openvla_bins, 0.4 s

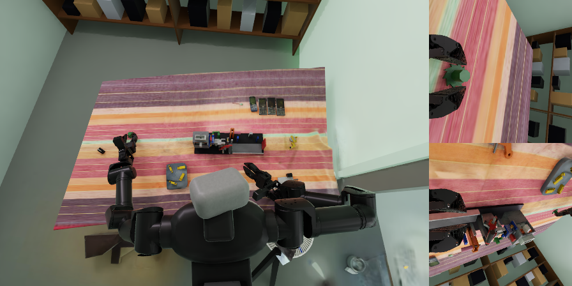R 176 130 1182, -60 -49 63, 13 -83 -54, 20. L -546 -55 1338, -21 -65 73, 97 -25 6, 38. Camera 1286, -2 -30 -96

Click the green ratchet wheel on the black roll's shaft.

128 128 128 128 128 128 56 128 128 128 129 127 128 0
